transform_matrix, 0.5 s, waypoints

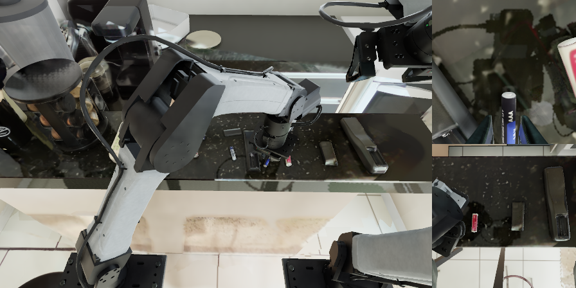R 271 -265 303, 46 3 -89, 2 -100 -2, 98. L 295 -120 26, 14 -5 -99, -46 -89 -2, 20. Camera -84 8 550, 62 3 -78, 3 -100 -1
right matrix: 0.890 0.024 0.456 0.271 0.012 -0.999 0.030 -0.265 0.456 -0.021 -0.890 0.303; gripper: 0.098
left matrix: 0.876 -0.460 0.144 0.295 -0.457 -0.888 -0.053 -0.120 0.153 -0.019 -0.988 0.026; gripper: 0.020

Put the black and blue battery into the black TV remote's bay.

right matrix: 0.889 0.024 0.456 0.272 0.012 -0.999 0.030 -0.265 0.457 -0.021 -0.889 0.303
left matrix: 0.870 -0.467 0.158 0.302 -0.461 -0.884 -0.077 -0.126 0.175 -0.006 -0.985 0.009; gripper: 0.019
